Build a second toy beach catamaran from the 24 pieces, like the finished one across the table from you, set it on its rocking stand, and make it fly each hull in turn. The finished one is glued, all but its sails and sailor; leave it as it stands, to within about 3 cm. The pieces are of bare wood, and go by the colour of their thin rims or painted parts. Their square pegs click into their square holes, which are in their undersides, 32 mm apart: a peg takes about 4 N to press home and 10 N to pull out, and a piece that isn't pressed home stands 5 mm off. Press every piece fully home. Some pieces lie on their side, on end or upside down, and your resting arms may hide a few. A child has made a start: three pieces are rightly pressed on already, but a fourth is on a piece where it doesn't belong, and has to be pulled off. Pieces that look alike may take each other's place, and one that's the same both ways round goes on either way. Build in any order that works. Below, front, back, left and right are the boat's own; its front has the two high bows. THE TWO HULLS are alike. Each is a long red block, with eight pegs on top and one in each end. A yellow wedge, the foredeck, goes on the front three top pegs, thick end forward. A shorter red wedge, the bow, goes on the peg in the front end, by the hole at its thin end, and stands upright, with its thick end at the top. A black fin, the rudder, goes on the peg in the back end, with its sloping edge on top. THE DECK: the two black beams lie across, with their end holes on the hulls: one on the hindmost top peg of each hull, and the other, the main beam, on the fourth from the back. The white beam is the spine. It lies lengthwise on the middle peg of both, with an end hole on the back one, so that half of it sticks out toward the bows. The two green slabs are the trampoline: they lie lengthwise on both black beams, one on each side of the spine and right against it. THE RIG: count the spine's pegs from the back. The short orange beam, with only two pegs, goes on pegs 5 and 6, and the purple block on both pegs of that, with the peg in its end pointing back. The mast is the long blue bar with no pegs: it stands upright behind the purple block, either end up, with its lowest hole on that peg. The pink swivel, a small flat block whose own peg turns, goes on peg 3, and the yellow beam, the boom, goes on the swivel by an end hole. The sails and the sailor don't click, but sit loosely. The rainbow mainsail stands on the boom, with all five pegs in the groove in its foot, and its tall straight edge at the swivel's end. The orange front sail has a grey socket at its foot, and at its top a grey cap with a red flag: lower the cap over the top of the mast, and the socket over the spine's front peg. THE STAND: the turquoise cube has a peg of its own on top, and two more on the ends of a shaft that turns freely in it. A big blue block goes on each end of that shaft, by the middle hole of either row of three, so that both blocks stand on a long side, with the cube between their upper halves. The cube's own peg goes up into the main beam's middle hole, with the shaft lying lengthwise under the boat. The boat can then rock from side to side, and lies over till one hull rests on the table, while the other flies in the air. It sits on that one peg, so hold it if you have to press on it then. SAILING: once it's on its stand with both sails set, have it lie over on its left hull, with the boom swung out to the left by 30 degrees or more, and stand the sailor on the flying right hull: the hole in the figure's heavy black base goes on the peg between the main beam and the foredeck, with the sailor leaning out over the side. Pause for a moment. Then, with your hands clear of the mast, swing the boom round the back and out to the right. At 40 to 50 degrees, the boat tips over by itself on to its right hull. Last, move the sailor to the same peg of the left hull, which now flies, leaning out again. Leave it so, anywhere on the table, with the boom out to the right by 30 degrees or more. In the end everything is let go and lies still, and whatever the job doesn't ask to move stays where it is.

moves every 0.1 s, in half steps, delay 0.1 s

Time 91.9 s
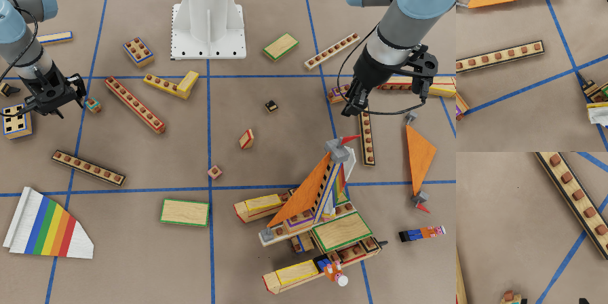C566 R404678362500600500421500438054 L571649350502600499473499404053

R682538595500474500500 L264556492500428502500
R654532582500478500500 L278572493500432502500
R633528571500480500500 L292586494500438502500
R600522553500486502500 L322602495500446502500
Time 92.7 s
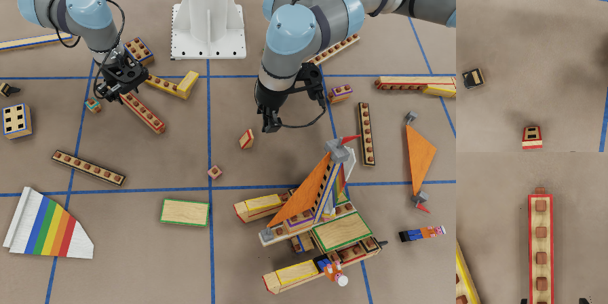C566 R433685377500600500431500427054 L526670348501600500521500402053

R508502504 L446568499500484500500
R504502502 L466544498500490500500
L480526499500494500500
L488512499
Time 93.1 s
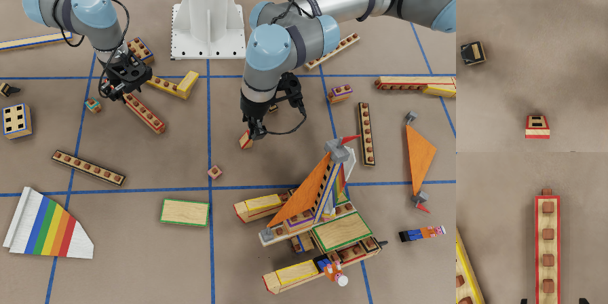C566 R434685378499600500431500427054 L520678348501600500527500404053

L494506500
L496502500
hold
hold
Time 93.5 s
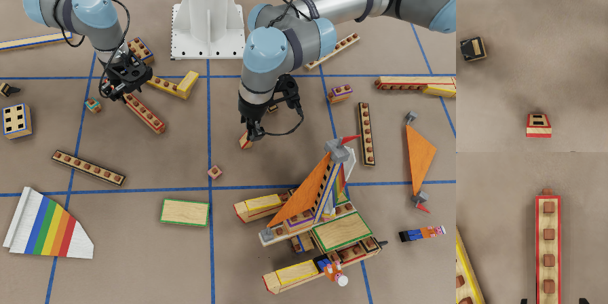C566 R434685378499600500431500427054 L519678348500600500527500404053

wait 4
R500512496 L504512502
R502524492 L508526502
R505546488500498498500 L512546505
R509562484 L518566507502502500500
R509572486 L516576507
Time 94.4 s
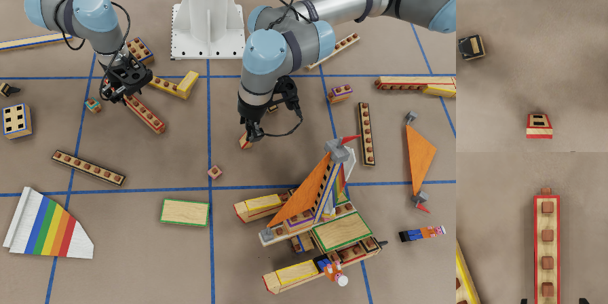C566 R434689377500600500431500427054 L520682348500600500527500404053

R508576490 L514580505
R506568496 L510570502
R504556498 L508558502
R504538500 L506540502
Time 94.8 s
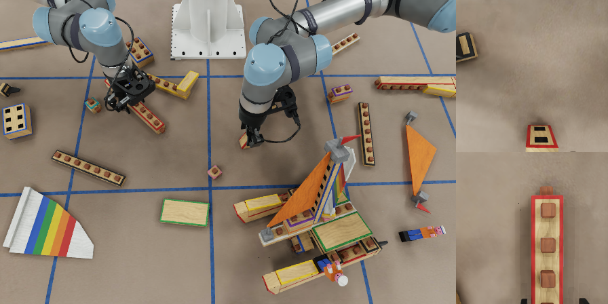C566 R435697375500600500432500427054 L521690348500600500526500403053

R504524500 L506526502
R504512502 L506516502
R504506502 L504510500
R504502502 L504506500
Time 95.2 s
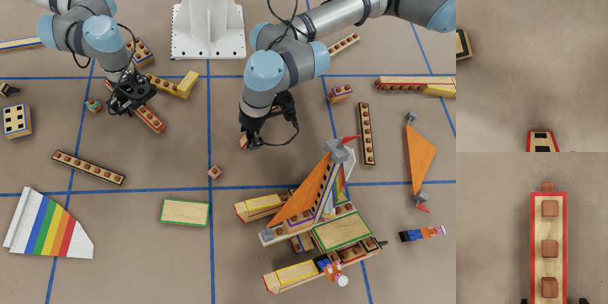C566 R435700375500600500432500427054 L521694349500600500526500403053

hold
hold
hold
hold
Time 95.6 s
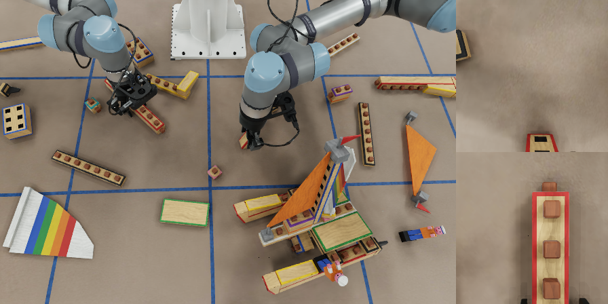C566 R435700375500600500432500427054 L522694349500600501526500403053

hold
hold
hold
L498496500
L498496500
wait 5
R498500500500500500460 L500500498500500500460
R498502500500500500460 L500500498500500500460
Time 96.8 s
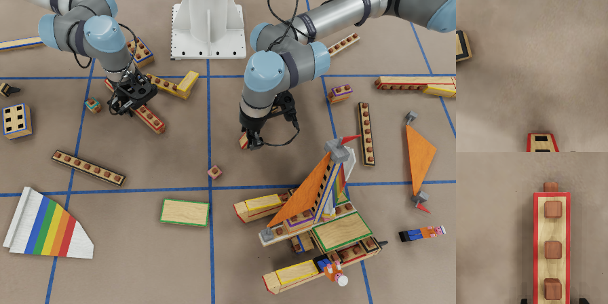C566 R435700375500600500432500427054 L522694349500600501526500403053

R498500500500500500460 L500500498500500500460
hold
R500500500500500500461 L500502500500500500460
R500500500500500500468 L500502500500500500468
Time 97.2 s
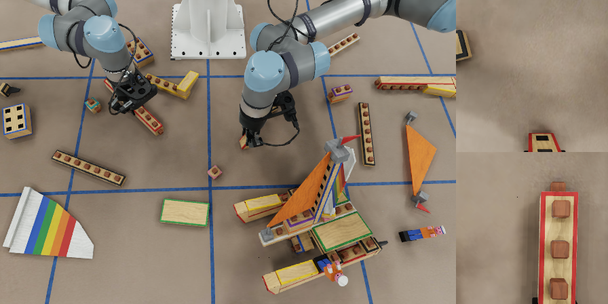C566 R435700376500600500432500427032 L522693349500600501526500403032

R500484500500500500468 L500486500500500500468
R500470500500500500468 L500470500500500500468
R516442503499498488490 L498430500495496512490
R532420504499498474490 L494394498489490523490
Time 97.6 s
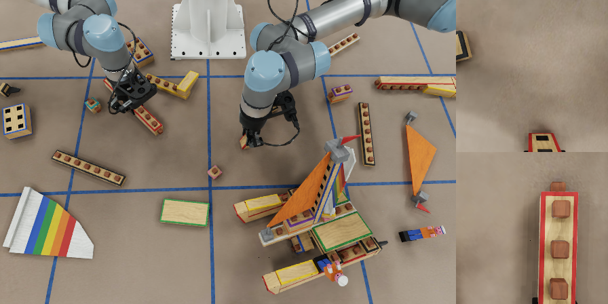C566 R436697376501600500432501427032 L521690348499600500526500404032

R564394509499494448490 L474358491477476553490
R589374514500492424490 L457332482468462577490
R609364519501490406490 L431316471461450598490
R621356522499490396490 L416306464460444612490
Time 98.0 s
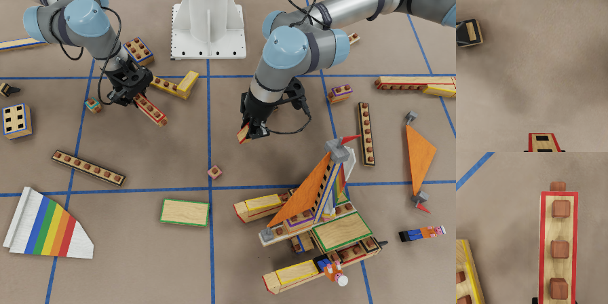C566 R443686376523597500436516425032 L518675346478597489537498407032

R623354524499488392490 L402302457462442620490
R623356526499488390490 L392298455466442626490
R621356526499488390490 L386296454476450631490
R619356528501488390490 L382296458483458633490
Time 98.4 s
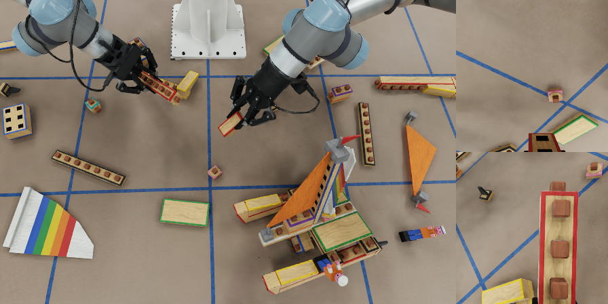C566 R461666379568573502455544422032 L503649339436567461559510420032

R613362526501488394490 L391306477504478632490
R607368525501488400490 L396310497520500629490
R593386523500490412490 L414330544530526620490
R581400520502492422490 L432350583535548610490
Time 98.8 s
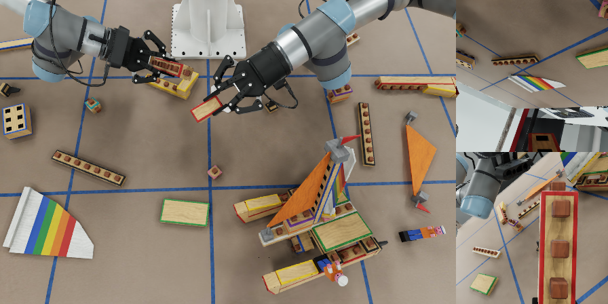C566 R473652382590543505478557421032 L491629337415531458551539424032

R563424517501494440490 L450378612525558593490
R547442512500496454490 L464400628516560581490
R532462510501496472490 L474436623507548562490
R520478505501498482490 L478466613504538546490
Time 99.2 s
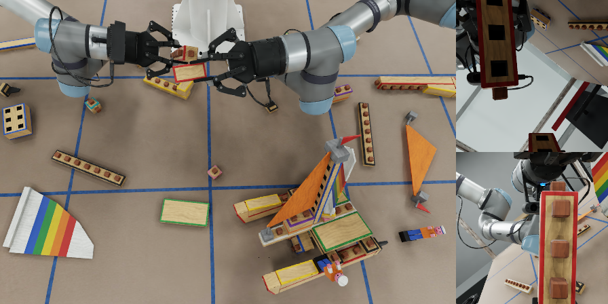C566 R480643383598520507494560420032 L484614350402498481514560421032

R512488505500498492490 L482494587501524530490
R508494502 L487510563501514518490
R504498502 L490514540502508510490
R504498502 L493512524502504504490
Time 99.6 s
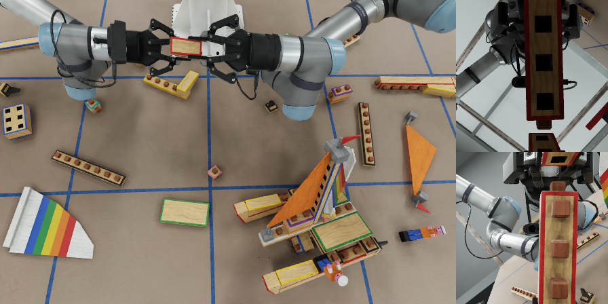C566 R481642384598516508497560420032 L482613360401486491498561421032

L495506514
L498504508
L498502506
L498502504
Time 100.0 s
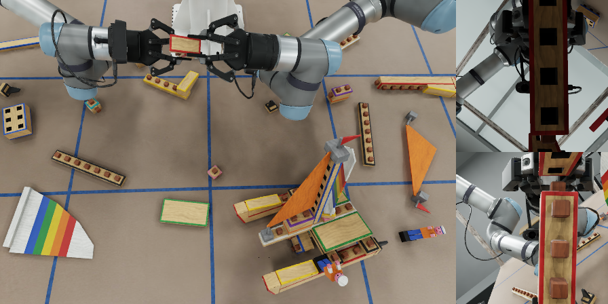C566 R481642384598516508497560420032 L482614361401485492497561421032

hold
hold
hold
hold
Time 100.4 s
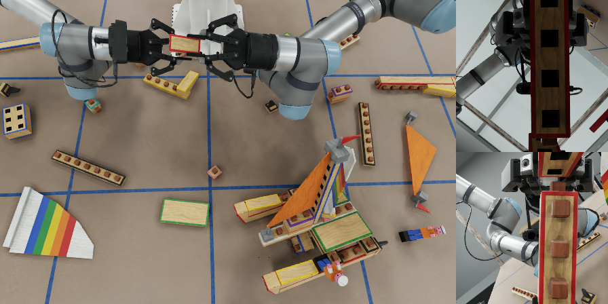C566 R481642384598516508497561420032 L482614362401485492497561421032

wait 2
L502500500
L502502500
L502504500
L502506500
L502508500502500500490
L502510500
L502512502
L502512502504500500490
L502510502
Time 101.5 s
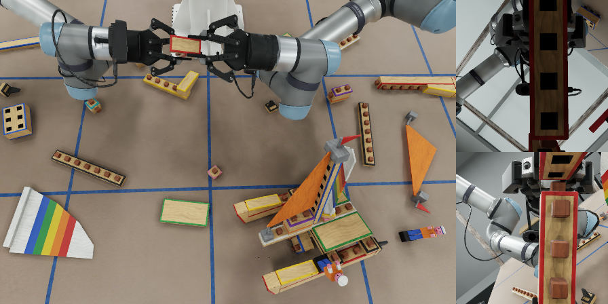C566 R481642384598516508497561420032 L482615362401485492497562421032

L500510502
L500508502
L500508502
L500508502
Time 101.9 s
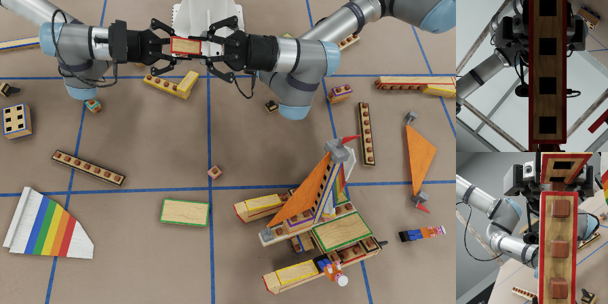C566 R481642384598516508497561420032 L482616362401485492497562422032

L500508502
L500508502
L500506504
L500506504
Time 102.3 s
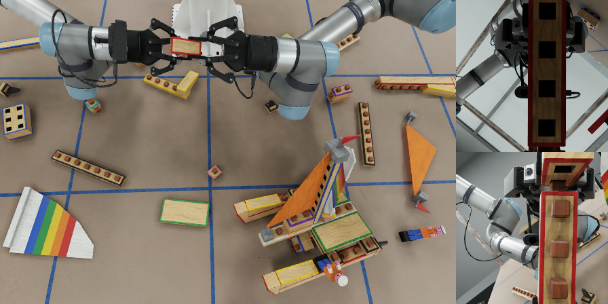C566 R481642384598516508497560420032 L482616362401485492497563422032

L498506504
L498506504
L498508504
L498508504
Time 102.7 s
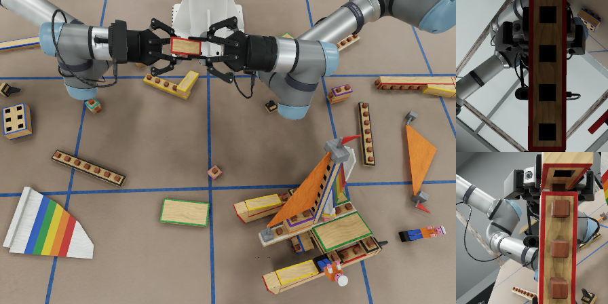C566 R481642384598516508497560420032 L482617363401485492497563422032

L498508504
L498508504
L498506504
L498508506
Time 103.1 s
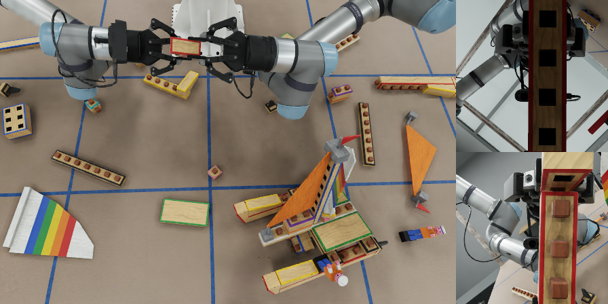C566 R481642384598516508497560420032 L482617364402485492497563422032

L498508506
L498508506
L500508506
L500508506
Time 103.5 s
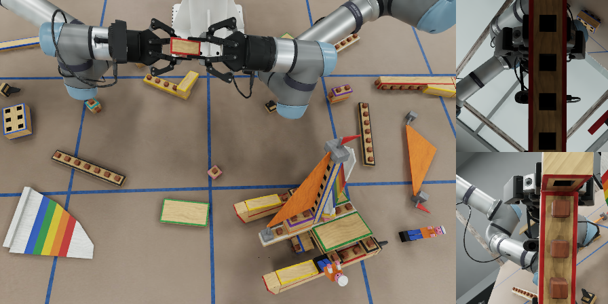C566 R481642384598516508497560420032 L482618364402485491497563422032

L498510506
L498510508
L498510506
L498510506
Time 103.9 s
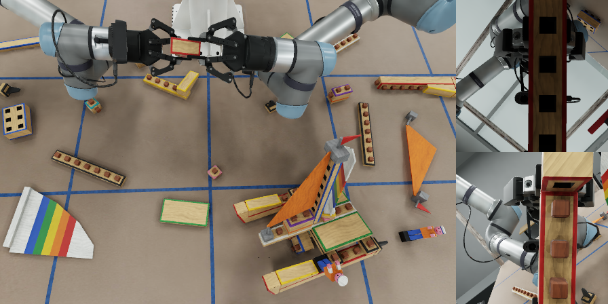C566 R481642384598516509497561420032 L482619364402485491497562422032

L500500500
hold
hold
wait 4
L500500500500500500518
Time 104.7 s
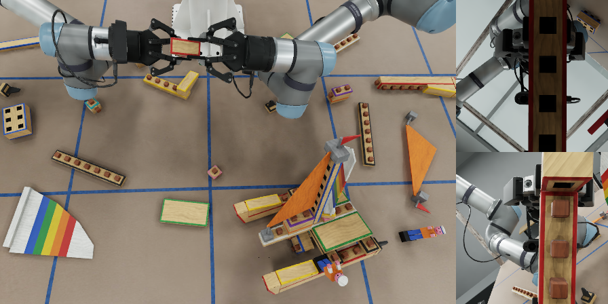C566 R481642384598516509497561420032 L482619364402485491497563422032

L500500500500500500518
L500500500500500500518
L500500500500500500518
L516502503500500500513
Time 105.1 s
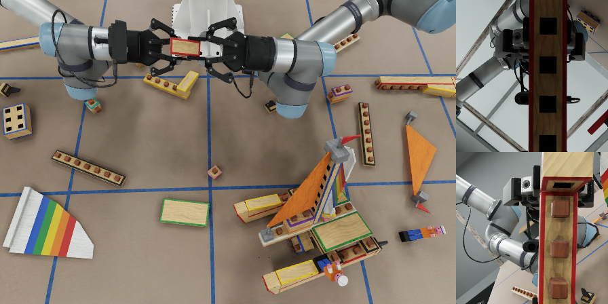C566 R481642384598516508497561420032 L482619364402485491497563422049

L532504504
L562514505500498496500
L586522506498496492500
L592540503499492476500
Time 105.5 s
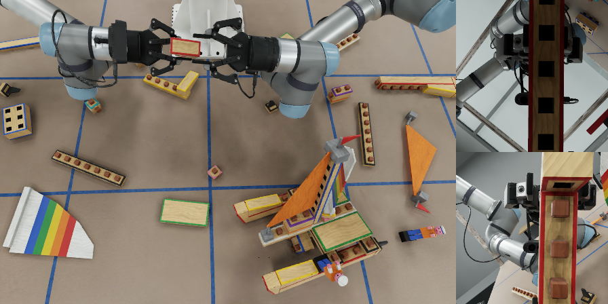C566 R481642384598516508497560420032 L488621365401487490499563422049

L588554500498486462500
L586578504497480438500
L586598508496476420500
L589616520493476404500
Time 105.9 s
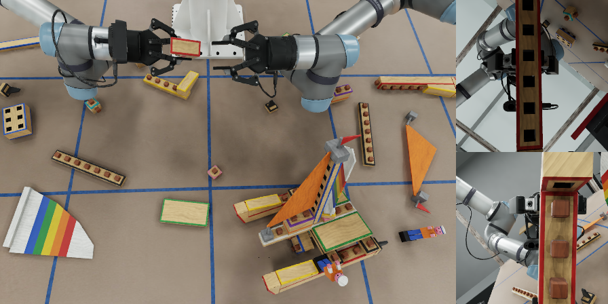C566 R481642384598516508497560420032 L497628365401504484515561422049

L592628535489478393500
L594638551486484387500
L597644561482492381500
L605650557486502377500
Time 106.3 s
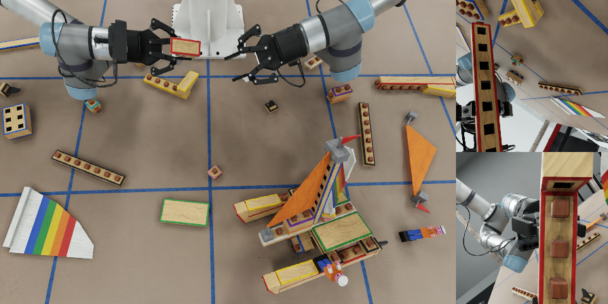C566 R481642384598516508497560420032 L508646370418550474549539422049

L612656548492508375500
L620654536506516378500
L627650526518518381500
L625634526527520391500
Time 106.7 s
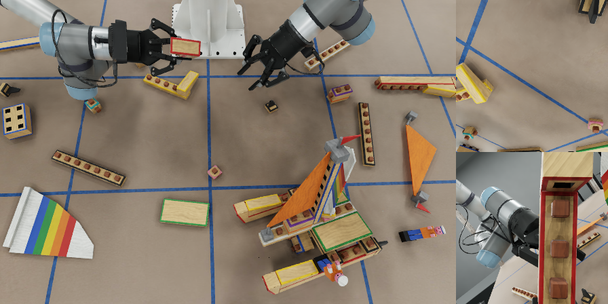C566 R481642384598516508497560420032 L520663374447581475558513420049

L617616528535520400500
L603592527534518416500
L589574528534516428500
L567554525527512445500
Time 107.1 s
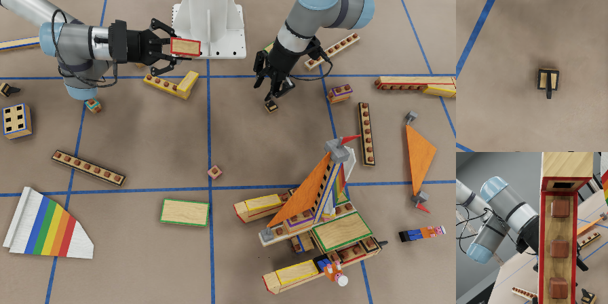C566 R481642384598516508497560420032 L535678378486599492554501416049

L551540521520510459500
L531524514513506475500
L518514507509504486500
L510508504504502492500
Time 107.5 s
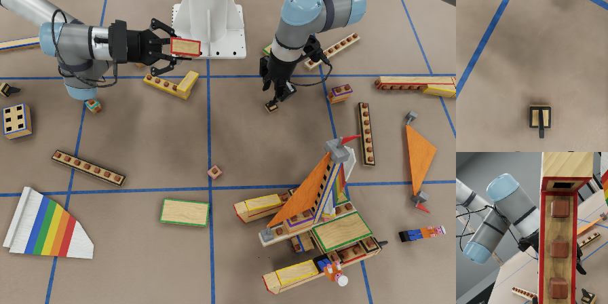C566 R481642384598516508497560420032 L539682380499600499551500414049

L504504502
hold
hold
hold
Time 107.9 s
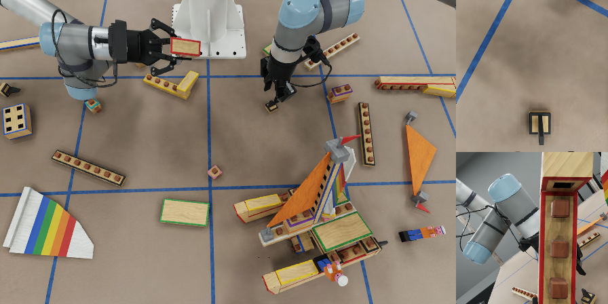C566 R481642384598516508497560420032 L540683380501600500551500414049

hold
hold
hold
L504512502500500500478
L508524504500498500478
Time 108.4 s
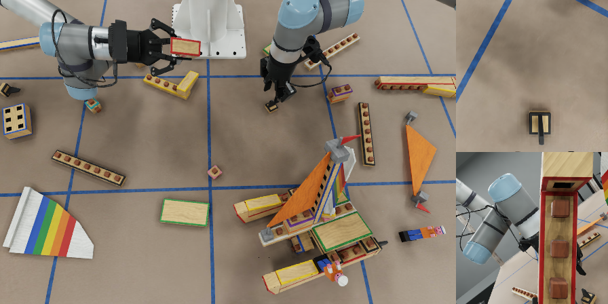C566 R481642384598516508497560420032 L540683380501600500551500414049

L512544507500498502478
L516562509
L514572507500498500491
L510576504
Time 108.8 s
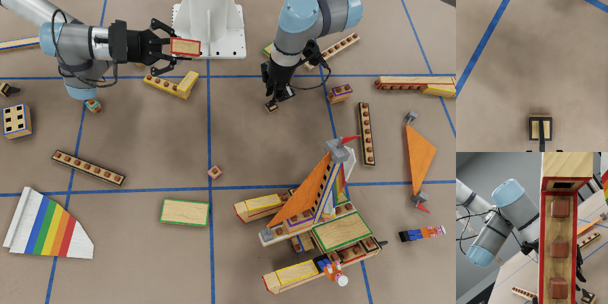C566 R481642384598516508497560420032 L541688381500600500551500414027

L508566504
L504556502
L504538502
L502524500
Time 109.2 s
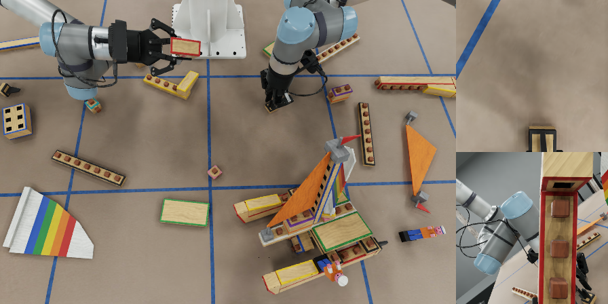C566 R481642384598516508497560420032 L541696381501600500551500414027

L502514500
L502506500
hold
hold
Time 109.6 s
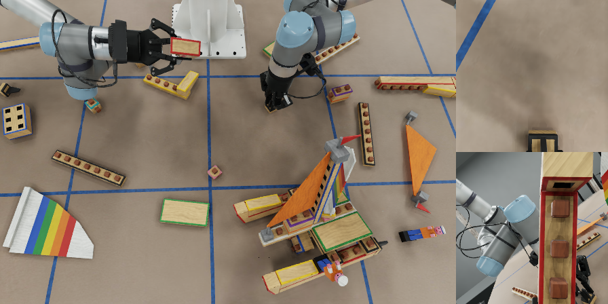C566 R481642384598516508497560420032 L542697381501600500551500414027

hold
R506504492508508498490 L502502500500500500472
R513508487518514499490 L500502500500500500472
R527516471540530500490 L500500500500500500472
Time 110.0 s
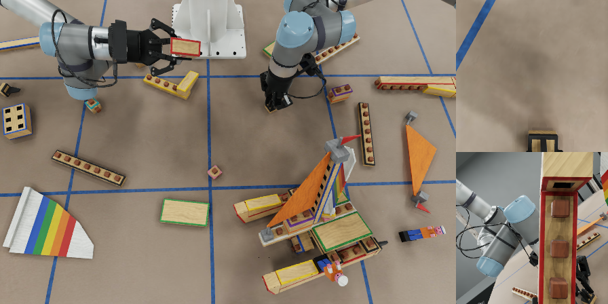C566 R482642383598516507496562421032 L542697381501600500552500414027

R542524462558544499490
R555534449580560498490 L500500500500500500485
R563542439596574495490 L500500500500500500494
R559548435607584489490 L500484500500500500494
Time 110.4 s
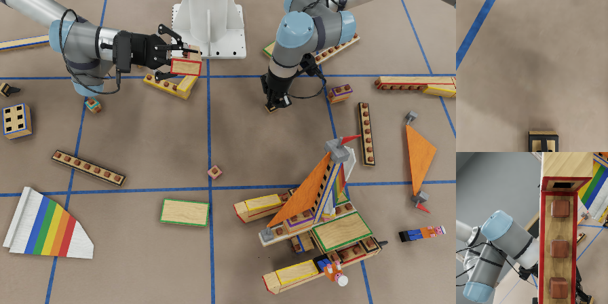C566 R487645378598516492482580442032 L542697381501600500552500414006

R553552435613590484490 L500468500500500500494
R537554440611596475490 L500448502502494504494
R525556445610600469490 L500432504502488508494
R506552456602602459490 L498424508503470520494
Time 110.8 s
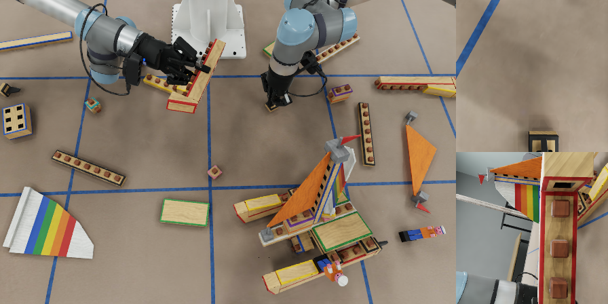C566 R493653369589521459477597501032 L542693382499600500553501415006

R492548466596604453490 L493422512505454530494
R479538479583600448490 L483404515504430546494
R468530490571596445490 L473386517503412560494
R466520500555584449490 L465364512502400572494
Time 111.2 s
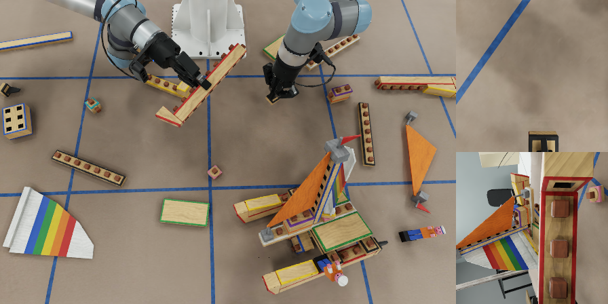C566 R491658365570526433506591541032 L540682383482598499572512432006

R466512506544574454490 L460346508502392578494
R472506509532556464490 L466334498510386581494
R480502509523542471490 L475328489516384581494
R488500507513526481490 L481332483532384578494
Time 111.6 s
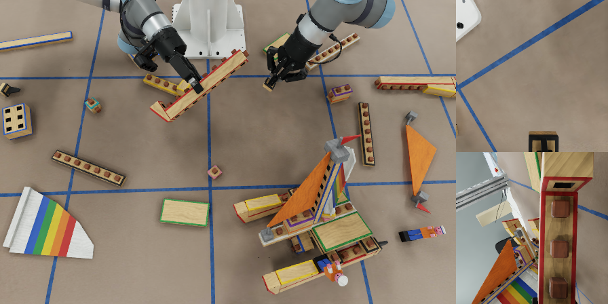C566 R488660365556527422530582549032 L536667384458590488587536466006

R494498506507516488490 L485336479544386576494
R498498504504508494490 L477344485554396575494
L466352490556406575494
L458368498553420571494
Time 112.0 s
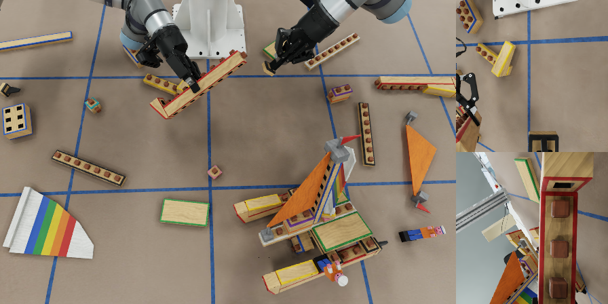C566 R487660366552527419537579549032 L534648382439576478575564514006

L452380504547432568494
L448410501535448556494
L444436501528462545494
L450466498517476531494
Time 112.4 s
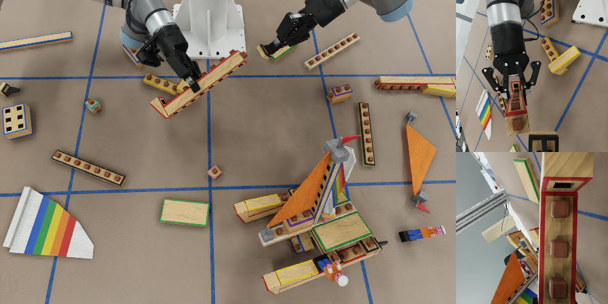C566 R487659366552527419537578550032 L528635382427563473549575544006

L454486494511486519494
L468500494506492510494
L480502495502496504494
L488502497
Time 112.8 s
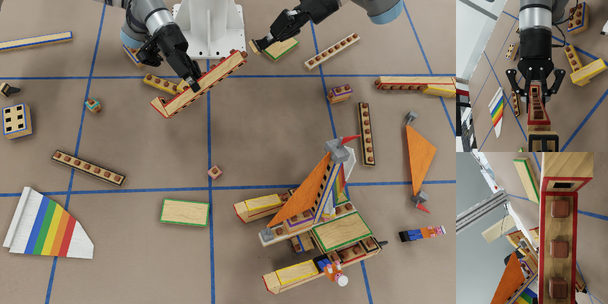C566 R487659366552527419537578550032 L523633381424559471540577550006

L494500498
hold
hold
hold
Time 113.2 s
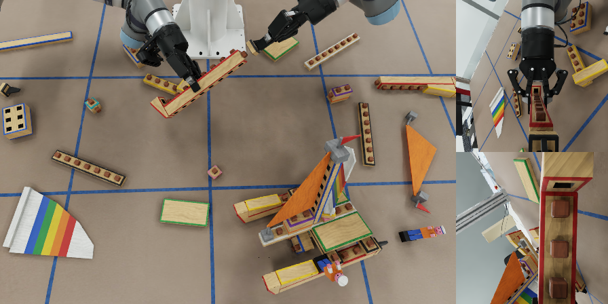C566 R487659366552527419537578550032 L522633381424558470540577550006

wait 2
L498502500
hold
L496504500
L496504500502502502494
L494504498
L494504500
L494502498
L494504498
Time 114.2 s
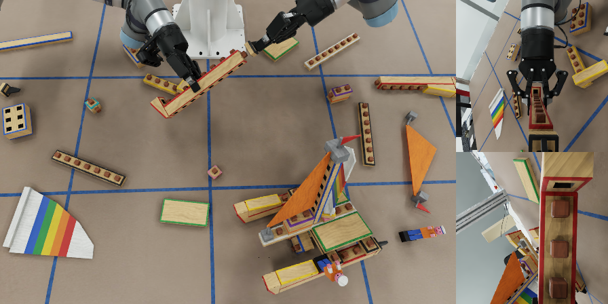C566 R487659366552527419537578550032 L521634381424558471540577551006

L494504498
L496502498
L496502498
L494502498
